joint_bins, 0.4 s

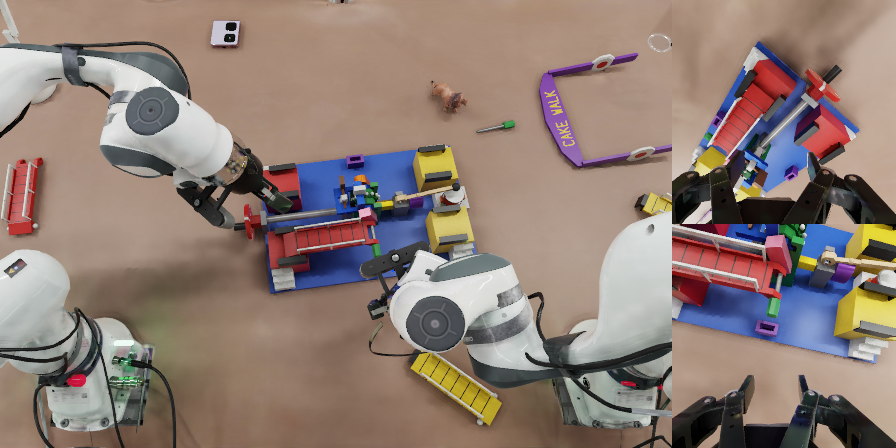R joints 61 -4 20 -150 -32 146 88, 102 -105 118, 31 1 -95, 36 -93 11, 53. L joints 52 63 -102 -149 74 125 121, 282 143 198, 9 -34 -94, 68 71 -19, 72. Camera -94 15 1027, 35 1 -94, 1 -100 -1

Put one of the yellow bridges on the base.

144 120 121 118 173 126 73 180 154 129 115 123 116 121 89 215
